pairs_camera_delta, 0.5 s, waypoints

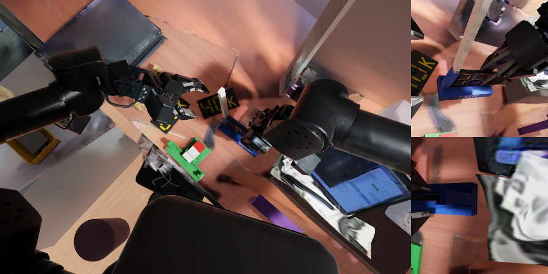R 118 -2 789, -19 6 98, -62 77 -17, 24. L -17 -91 771, 79 19 58, -47 79 39, 68. Camera 853, 0 -20 -98

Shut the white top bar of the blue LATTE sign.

R: position x=+29 y=+75 z=-120 rotation rx=+0.5 ry=+0.0 rz=+0.0 grip=+1 | L: position x=+15 y=-12 z=-33 rotation rx=-29.2 ry=+15.5 rz=+6.9 grip=-35
